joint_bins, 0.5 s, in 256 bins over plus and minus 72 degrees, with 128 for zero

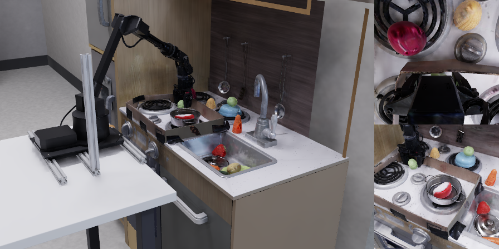R joints 18 33 -3 1 56 13, 378 123 28, 1 -1 -100, 8 -100 1, 48. Camera -386 -1137 558, 49 78 -39, 85 -53 0

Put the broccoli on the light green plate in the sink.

128 128 128 128 128 128 29
